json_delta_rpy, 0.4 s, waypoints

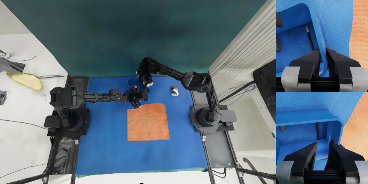R 230 -38 121, -27 1 -96, -85 -47 23, 22. L 159 -8 62, 32 -46 -83, -95 -20 -26, 6. Camera -176 3 944, 40 0 -92, -3 -100 -2

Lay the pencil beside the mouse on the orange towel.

{"right": {"position": {"x": -15.9, "y": 9.1, "z": -107.4}, "rotation": {"roll": -3.7, "pitch": 0.8, "yaw": 0.6}, "grip": 0.29}, "left": {"position": {"x": 0.0, "y": 0.1, "z": 0.0}, "grip": 0.00}}
